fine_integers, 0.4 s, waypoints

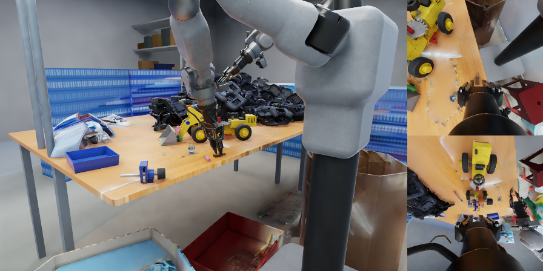R 526 -62 242, 42 60 -68, -84 55 -4, 22. L 340 148 17, -7 -25 -96, -97 23 1, 29. Camera -249 853 295, 67 -71 -23, -73 -68 0
52624,-6190,24237,-11420,20662,4543,2240,34023,14845,1685,18068,-22880,2252,2871

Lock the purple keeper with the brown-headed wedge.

52683,-6253,24304,-11386,20692,4562,2268,34159,14700,1285,18084,-22896,2276,0
